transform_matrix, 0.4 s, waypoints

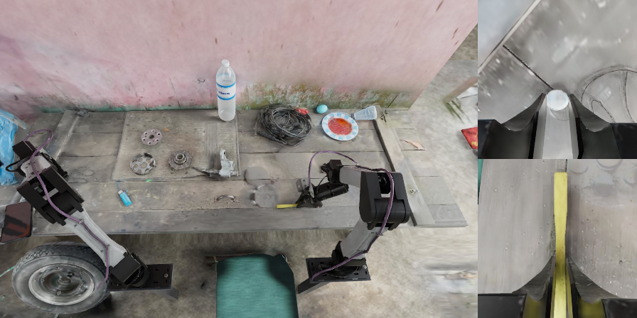R 241 -239 19, -5 81 -58, 100 6 0, 9. L 377 718 17, 35 32 -88, 69 -73 1, 22. Camera -160 27 977, 54 -3 -84, -4 -100 1
right matrix: -0.036 0.998 -0.053 0.241 0.580 0.064 0.812 -0.239 0.814 -0.002 -0.581 0.019; gripper: 0.009
left matrix: 0.635 0.688 0.352 0.377 0.607 -0.726 0.323 0.718 0.478 0.008 -0.878 0.017; gripper: 0.022

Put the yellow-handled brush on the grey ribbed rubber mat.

right matrix: -0.007 1.000 -0.006 0.253 0.576 0.009 0.817 -0.230 0.817 0.002 -0.576 0.079; gripper: 0.000
left matrix: 0.654 0.683 0.327 0.370 0.613 -0.731 0.301 0.696 0.444 0.003 -0.896 0.061; gripper: 0.000
